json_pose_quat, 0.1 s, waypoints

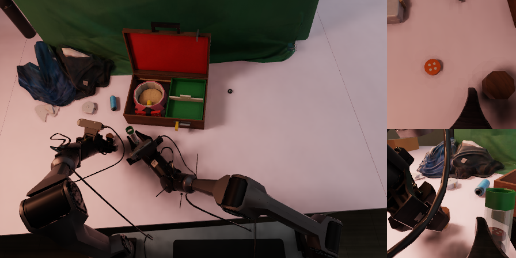R 374 266 54, 79 61 -7, 61 -79 -8, 27. L 379 370 36, 55 -17 -82, -29 -96 0, 45. Camera -2 56 903, 42 -1 -91, -7 -100 -2
{"right": {"position": [0.374, 0.266, 0.054], "rotation": [0.247, -0.703, -0.208, -0.634], "gripper": 0.027}, "left": {"position": [0.379, 0.370, 0.036], "rotation": [0.046, 0.943, -0.138, 0.298], "gripper": 0.045}}

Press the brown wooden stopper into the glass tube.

{"right": {"position": [0.375, 0.266, 0.055], "rotation": [0.246, -0.701, -0.206, -0.637], "gripper": 0.017}, "left": {"position": [0.389, 0.368, 0.034], "rotation": [0.046, 0.940, -0.147, 0.304], "gripper": 0.046}}
